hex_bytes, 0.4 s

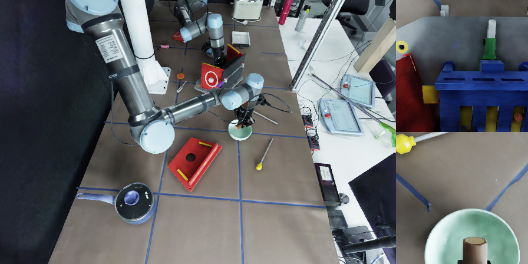R 246 924 693, -1 100 -1, 60 0 -80, 26. L 151 869 1060, 19 97 -17, 65 0 76, 8. Camera 1024, 1 82 57, 100 -1 0

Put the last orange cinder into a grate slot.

800800800800800800FFF80D80882E800800800FFF
